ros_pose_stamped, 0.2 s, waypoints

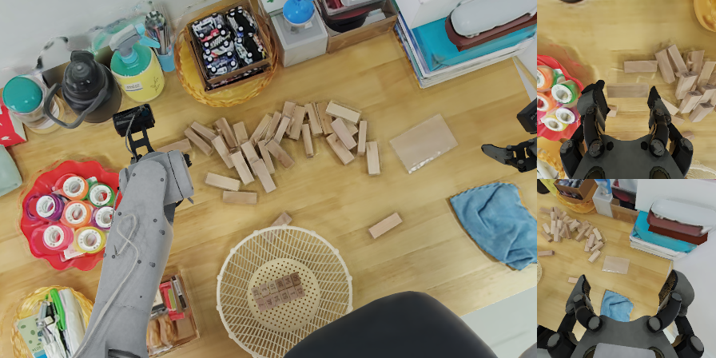R 350 -453 228, 80 21 -56, 26 -96 2, 121. L 568 109 63, 37 -3 -93, -7 -100 0, 67. Camera 209 49 1275, 20 -9 -98, -41 -91 0
right_pose: {position: {x: 0.3496, y: -0.4534, z: 0.2280}, orientation: {x: -0.876, y: -0.123, z: -0.464, w: 0.053}}
right_gripper: {position: 0.1206}
left_pose: {position: {x: 0.5679, y: 0.1090, z: 0.0629}, orientation: {x: 0.981, y: -0.035, z: 0.189, w: 0.006}}
left_gripper: {position: 0.0671}

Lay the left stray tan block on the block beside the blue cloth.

left_pose: {position: {x: 0.5485, y: 0.0822, z: 0.0796}, orientation: {x: 0.976, y: -0.099, z: 0.193, w: 0.019}}
left_gripper: {position: 0.0544}
